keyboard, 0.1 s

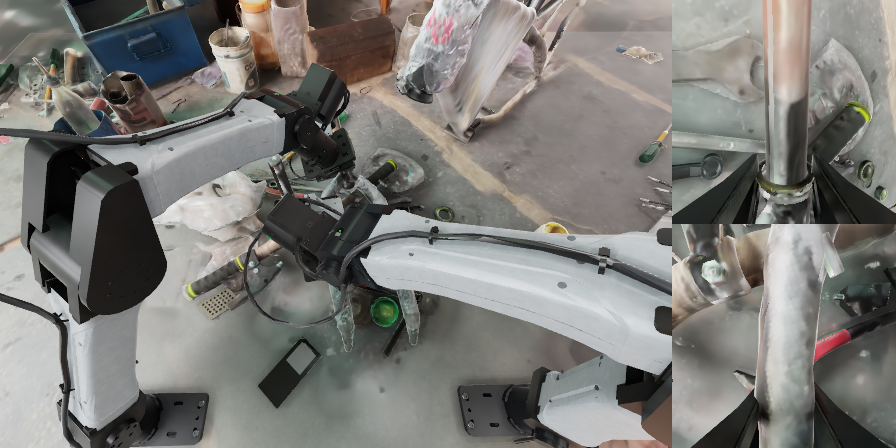R -8 487 201, -8 91 40, 98 -1 21, 29. L 18 461 393, 41 84 35, 87 -47 13, 37. Camera 551, 1 88 48, 100 -1 0

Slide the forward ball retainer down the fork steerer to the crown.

R> x9 L> x10
